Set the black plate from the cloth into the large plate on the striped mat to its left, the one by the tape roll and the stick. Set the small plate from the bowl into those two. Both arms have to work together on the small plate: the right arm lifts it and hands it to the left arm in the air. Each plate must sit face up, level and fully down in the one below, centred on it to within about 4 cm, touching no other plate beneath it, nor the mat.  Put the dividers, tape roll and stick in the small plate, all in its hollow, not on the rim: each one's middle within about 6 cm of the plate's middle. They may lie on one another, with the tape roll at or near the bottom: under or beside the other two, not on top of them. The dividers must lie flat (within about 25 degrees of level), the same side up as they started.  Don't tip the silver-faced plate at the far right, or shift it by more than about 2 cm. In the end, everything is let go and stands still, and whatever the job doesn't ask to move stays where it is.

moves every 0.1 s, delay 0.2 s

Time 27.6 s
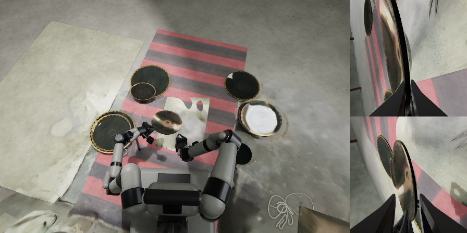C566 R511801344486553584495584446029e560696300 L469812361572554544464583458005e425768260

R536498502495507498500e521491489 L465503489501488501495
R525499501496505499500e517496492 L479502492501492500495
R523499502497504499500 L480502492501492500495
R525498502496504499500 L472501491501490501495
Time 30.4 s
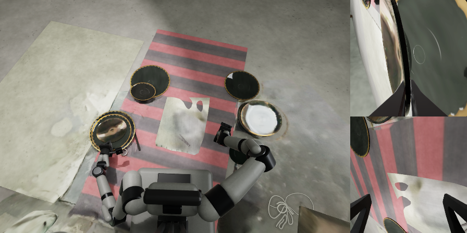C566 R582793351526577559468564430087e584681279 L389824341496551586503586449005e431774228

R511499500498502500500 L497517500
R503499499 L499511503
L500509504
L499507502
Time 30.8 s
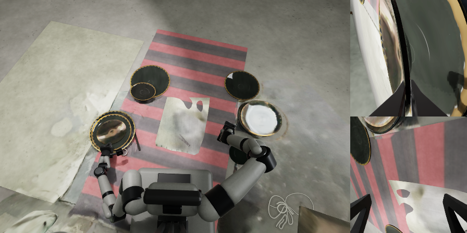C566 R587793352528578556465563430087e584681279 L388832341495550586504586450005e431775231

L498503502
L498502502
L498503502
L499505502
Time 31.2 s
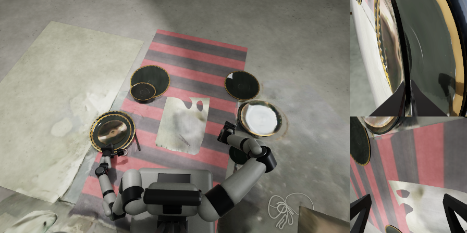C566 R587793351528578556465562430087e584681278 L388836341495550586504587450005e431775233

L499505501
L499506501
L499506499
L499505499
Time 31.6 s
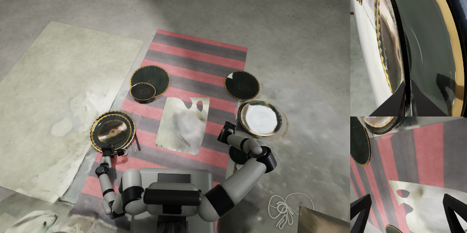C566 R587792351528578556465562430087e584681278 L388837342495549587504587451005e430775235

L499505498
L500505498
L500505498
L500505497
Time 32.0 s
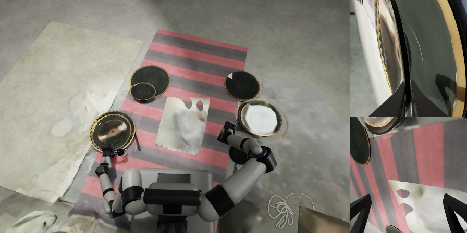C566 R587792351528578555465562430087e584681278 L388837342495548587503588452005e430775236

L500504498
L500504498
L500504498
L500503499
L500502499
L500502499
L500502499
hold
L500502499
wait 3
L500500500499499500514
L500498500499499500507
L501491501502500500510
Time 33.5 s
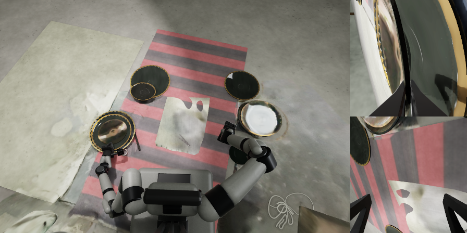C566 R587792351528578555465562430087e584681278 L387838342495550587503587450006e430775236

L500485503504500500505
L501479500505500500500
L500477492505500500500
L501478487505500499500
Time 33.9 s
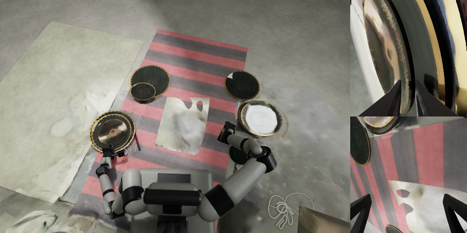C566 R587792351528578555465562430087e584681278 L388840340495554584503584446017e430775234

L503480486504500499500
L503472490504500499500
L503465494505500499500
L506465497501503502500
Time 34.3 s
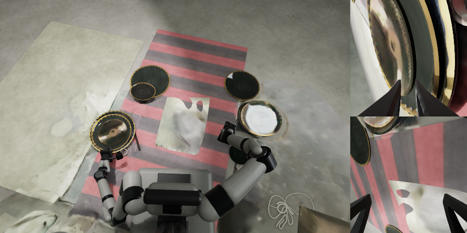C566 R587792351528578555465562430087e584681278 L387835333493554584503584446017e432774226

L512471498496507505500
L515480500494509508500
L514488502493510510500e499497495
L515493502491511510500e499499498
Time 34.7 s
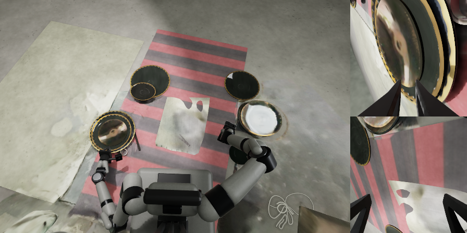C566 R587792351528578555465562430087e584681278 L389827330495559581496581441017e433773219

L514491502491511510500
L515490503492512510500
L515492502491512510500
L516493503491512510500e496499502
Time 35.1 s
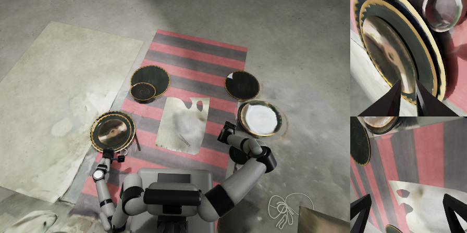C566 R587792351528578555465562430087e584681278 L395828328496571570477567430017e432772218

L517492503491512510500e498500504
L516492504491511509540
L518491506492512509540
L518492506491513510540
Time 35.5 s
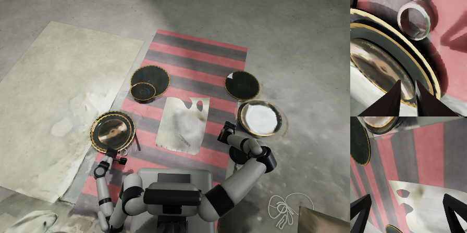C566 R587792351528578555465562430087e584681278 L399829325493583556458548423024e429770218

L518493505491513510529
L518492506491513509517e494500510
L518492505491512509506e495501512
L517492507492512509500
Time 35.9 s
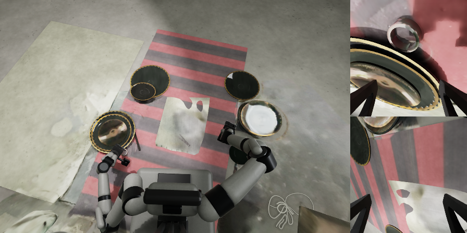C566 R587792351528578555465562430087e584681278 L404831324488590542441527424076e425768220

L519494505491512509500
L513499506495510509500
L511502508501508508500
L509504507503506506500
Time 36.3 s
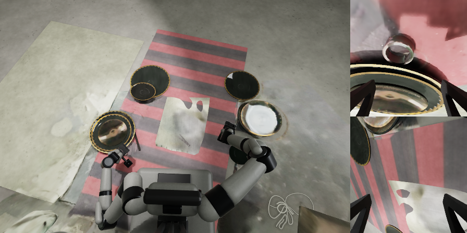C566 R587792351528578555465562430087e584681278 L409832322479594528429505430079e422768223

L511501507503505502500
L509500507504503501500e505504499
L507499509506502500500e507504498
L509500509506502499500
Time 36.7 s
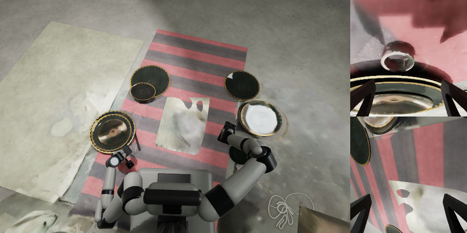C566 R587792351528578555465562430087e584681278 L409835322470591528425496435079e422768224

L508500507506502499500
L507500507506502499500
L507501506505501499500
L508499506504501498500
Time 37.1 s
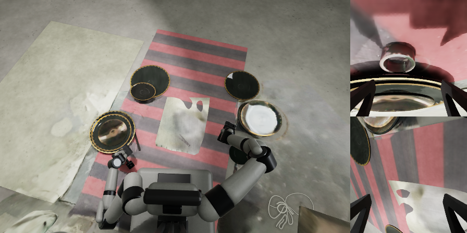C566 R587792351528578555465562430087e584681278 L409837323468589532424496435079e423768223

L508496507504502497500
L507494507504502497500
L506494507503502498500
L506494507503501498500
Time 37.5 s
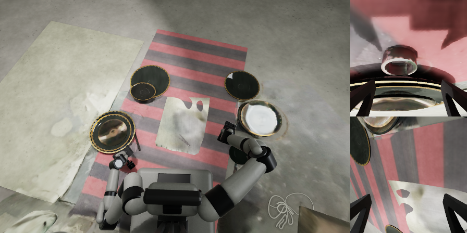C566 R587792351528578555465562430087e584681278 L410839323467588534424496435079e424769222

L506494507503501498500
L504496505502501498500
L503496505
L503498502
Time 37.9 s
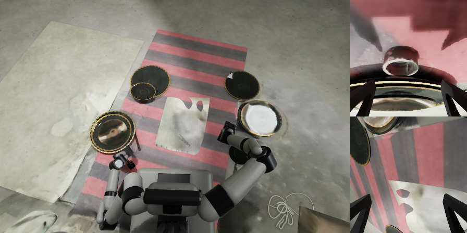C566 R587792351528578555465562430087e584681278 L411839323468588534424498435079e424769222

L503499502
L502499501
hold
hold
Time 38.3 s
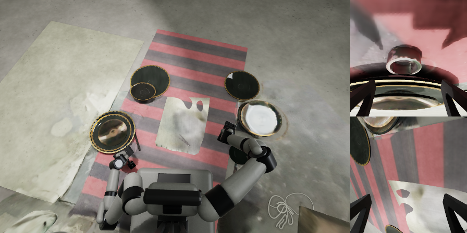C566 R587792351528578555465562430087e584681278 L412838324469588535424499436079e424769222

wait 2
L499508505
L497517509
L494520508
L492518504
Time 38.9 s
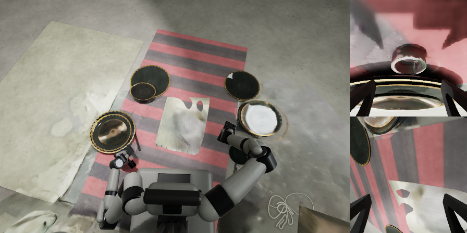C566 R587792351528578555465562430087e584681278 L413839326470588536423500436079e424769224

L494515505
L494517503
L495510501500500501462
L496504499500500501462
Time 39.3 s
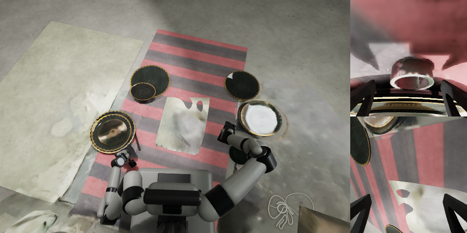C566 R587792351528578555465562430087e584681278 L411846328470588536423500436079e423770228

L497501499500500501476
L497501499500500501491
L497502499500500501492
L497502498499500501492
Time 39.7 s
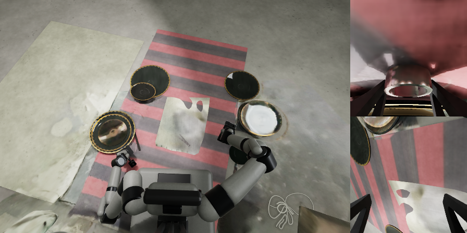C566 R587792351528578555465562430087e584681278 L411848329471588536423501436050e423770229

L501501493
L505500488
L507494487
L505488490
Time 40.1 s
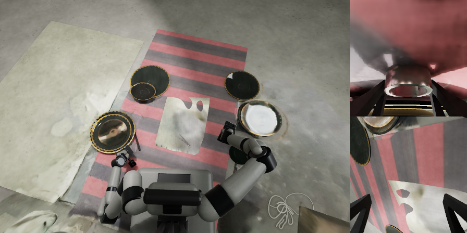C566 R587792351528578555465562430087e584681278 L411848328471588537423501436050e423770228

L502476496
L502470498
L500470499
L503476496
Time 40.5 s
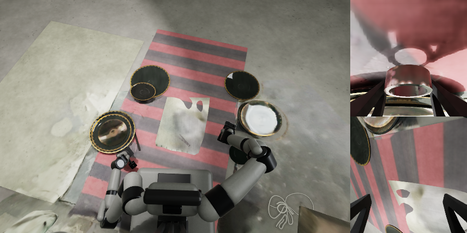C566 R587792351528578555465562430087e584681278 L412841325470588537424501435050e424769224

L502488496
L501497498
L501501497
L500501497
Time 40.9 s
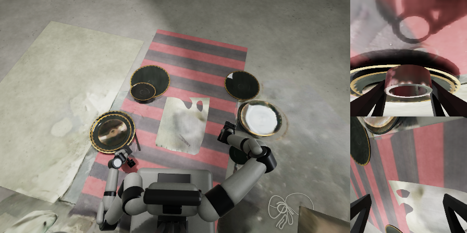C566 R587792351528578555465562430087e584681278 L412832326470588537424501435050e424769222

L501502497
L502502498
L500501498
hold
hold
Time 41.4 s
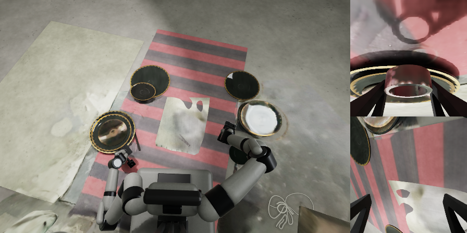C566 R587792351528578555465562430087e584681278 L412832325470588536424500436050e424769222

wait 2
L493499509
L487499518500499500490
L479497528501498500490
L478496532502498500490
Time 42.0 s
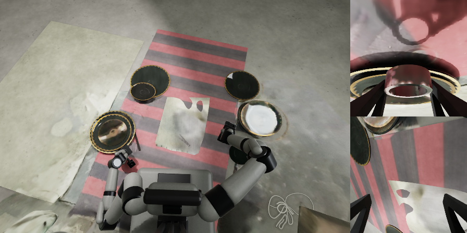C566 R587792351528578555465562430087e584681278 L411833326470589535423500436050e423768224

L479496530
L480495531502499500490
L478496532
L476495534501499500490
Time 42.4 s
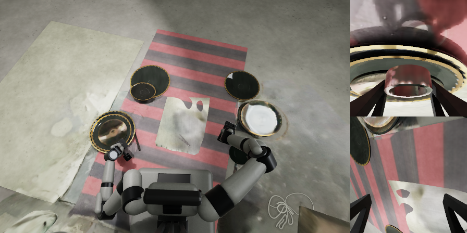C566 R587792351528578555465562430087e584681278 L403833336469588535426500433050e419768235

L484494523
L485493524502499501490
L482497526
L475496532501498501490
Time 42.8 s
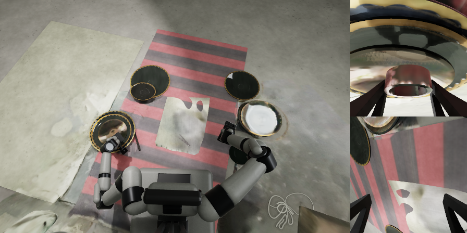C566 R587792351528578555465562430087e584681278 L396832347468589534427500432050e417765246

L484492525
L488496525
L488505523
L485505522501498500490
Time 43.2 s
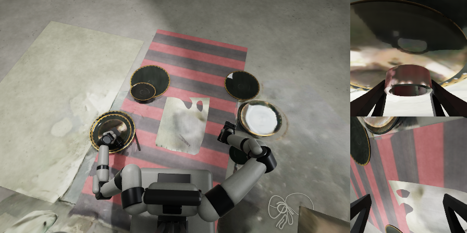C566 R587792351528578555465562430087e584681278 L388831355467588533428499431050e415762257

L492503519
L499507513
L503513505
L502513502
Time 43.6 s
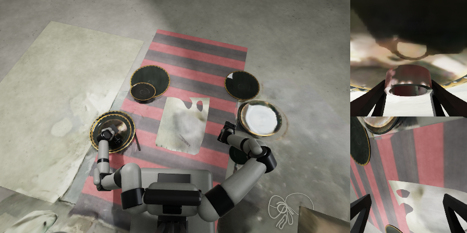C566 R587792351528578555465562430087e584681278 L384834362466588533429499430050e416759266

L502507504
L501502507
L500503506
L502506504
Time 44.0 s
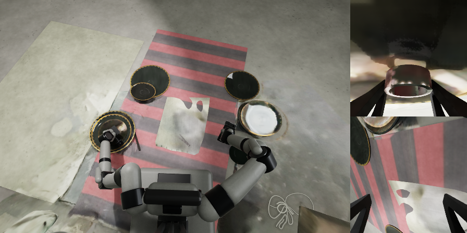C566 R587792351528578555465562430087e584681278 L384839361467589532429499430050e418759268

L503506504
L502505505
L501502505
L502500504
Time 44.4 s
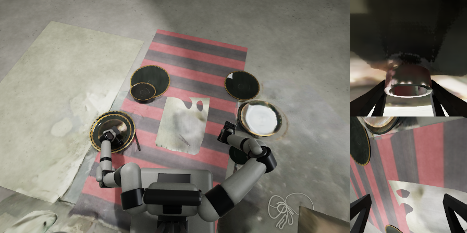C566 R587792351528578555465562430087e584681278 L384842361467589532429499430050e418759269

L502499505
L502499504
L502499504
L502499504
L502500503
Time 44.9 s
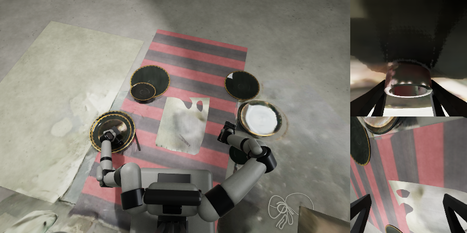C566 R587792351528578555465562430087e584681278 L384842361467589532429499430050e419759270

L501499502
hold
hold
hold
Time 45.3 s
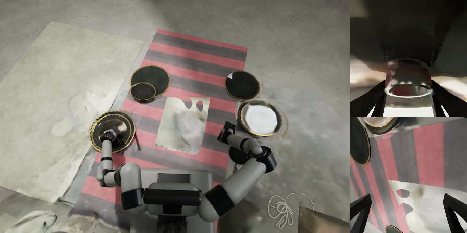C566 R587792351528578555465562430087e584681278 L385842362467588533429500430050e419759270

L500500500500500500521
L500500500500500500521
L500500500500500500515
hold
hold
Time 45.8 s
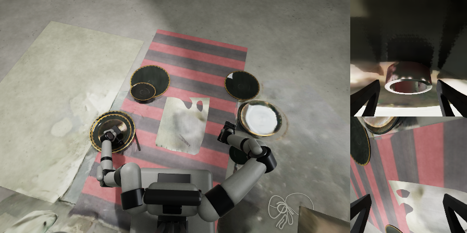C566 R587792351528578555465562430087e584681278 L385842362467588533429500430068e419759270

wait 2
L500494500
L500488500
L500484500
L497485496
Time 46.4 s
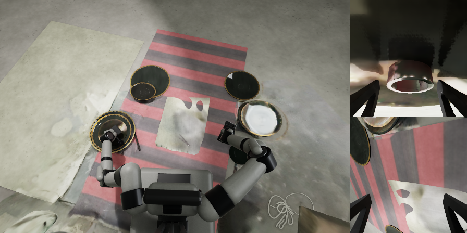C566 R587792351528578555465562430087e584681278 L385841363467588534428501430069e419759270

L502481492
L507476490
L518482487499504500500
L528492483498507500500
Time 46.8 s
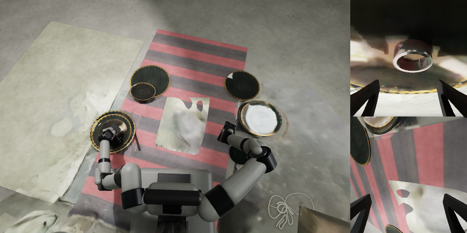C566 R587792351528578555465562430087e584681278 L386832363467588535429501430069e417760265

L527501482497506499500
L527504483497506499500e496502481
L528501485498507500500e495500482
L532500486499509500500
